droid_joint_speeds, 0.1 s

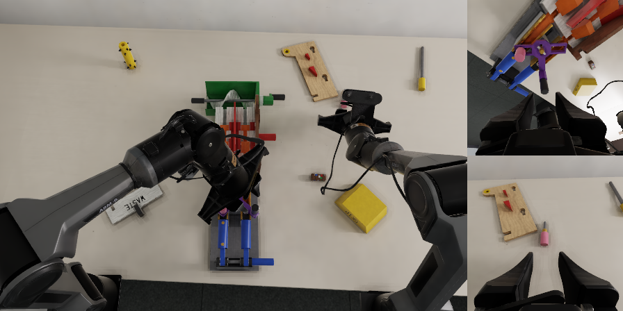R joints 14 112 -48 37 -23 -22, 449 -244 45, 76 -7 -65, -10 -100 0, 34. L joints -49 93 -73 -23 67 -89, 179 1 184, -15 -35 -92, 79 -61 11, 30. Camera -3 12 840, 38 3 -93, 5 -100 -1

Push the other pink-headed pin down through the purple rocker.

[-0.01, 0.00, 0.00, -0.02, 0.00, 0.01, 0.63, 0.00, 0.00, 0.00, 0.00, 0.00, 0.00, 0.67]
